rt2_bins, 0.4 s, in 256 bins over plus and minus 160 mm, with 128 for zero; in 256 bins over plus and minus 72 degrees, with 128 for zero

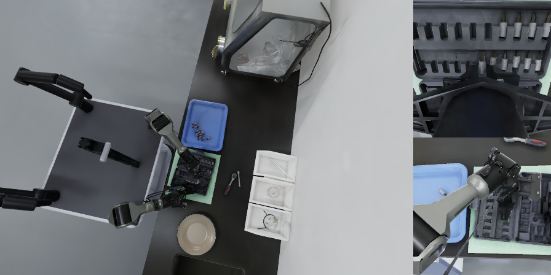R 267 -75 30, 3 35 -94, 100 5 5, 0. L 314 43 41, 1 -1 -100, 100 -7 1, 11. Camera 400 -88 1337, -4 25 -97, 98 20 1

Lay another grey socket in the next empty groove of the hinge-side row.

0 128 128 128 128 128 128 255 128 127 132 127 127 127 177
